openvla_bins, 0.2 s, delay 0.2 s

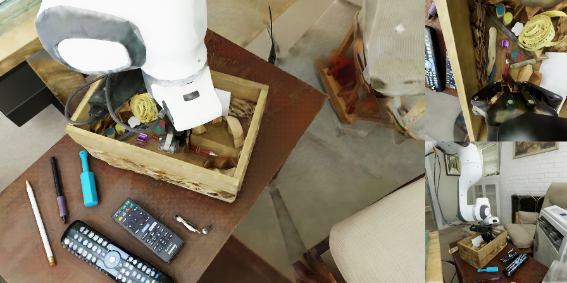R -53 4 567, -1 53 85, 33 -80 50, 10. Camera 545, -1 -45 -89

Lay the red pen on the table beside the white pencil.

128 128 128 128 128 128 0
